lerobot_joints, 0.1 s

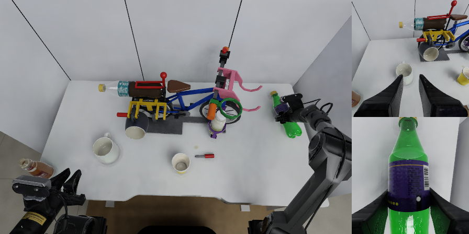R joints -24 127 -83 25 23 -60, 480 -493 33, 50 -5 -86, 20 -96 18, 55. L joints -7 9 -34 0 57 0, 127 292 292, 87 -10 -49, -11 -99 1, 25. Camera 1 -6 850, 49 2 -87, 3 -100 -1
{"right_j1.pos": -24.4, "right_j2.pos": 127.4, "right_j3.pos": -83.1, "right_j4.pos": 24.6, "right_j5.pos": 23.0, "right_j6.pos": -60.2, "right_grip.pos": 55, "left_j1.pos": -6.8, "left_j2.pos": 8.9, "left_j3.pos": -34.2, "left_j4.pos": -0.1, "left_j5.pos": 57.3, "left_j6.pos": 0.1, "left_grip.pos": 25}

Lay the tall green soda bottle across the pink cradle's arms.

{"right_j1.pos": -24.3, "right_j2.pos": 123.5, "right_j3.pos": -84.4, "right_j4.pos": 21.1, "right_j5.pos": 27.7, "right_j6.pos": -55.4, "right_grip.pos": 45, "left_j1.pos": -6.8, "left_j2.pos": 8.9, "left_j3.pos": -34.2, "left_j4.pos": -0.1, "left_j5.pos": 57.3, "left_j6.pos": 0.1, "left_grip.pos": 26}
